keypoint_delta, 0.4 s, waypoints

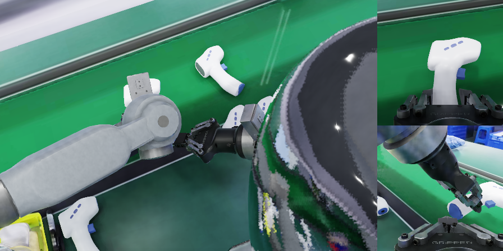R -46 873 522, -85 44 27, 30 0 95, 0. L -107 908 603, -15 80 58, 97 0 25, 41. Camera 971, 0 84 54, 100 0 0

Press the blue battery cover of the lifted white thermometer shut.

R515490495488499462512499538 L500501492463499489541499511
